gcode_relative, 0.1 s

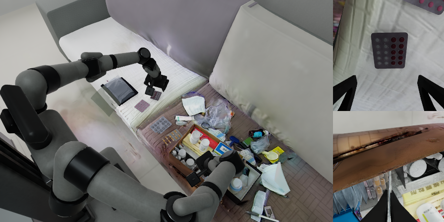R 394 -281 123, -1 26 -97, 6 96 26, 3. L 553 230 49, 7 5 -100, -50 86 0, 77. Camera 69 -431 1042, 36 43 -83, 77 -64 0

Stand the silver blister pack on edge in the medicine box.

T1 G91 G1 X-0.1 Y1.0 Z-5.6 A0.6 B-0.5 C2.2 S0.0
T2 G91 G1 X0.0 Y0.0 Z0.0 A0.0 B0.0 C0.0 S78.0
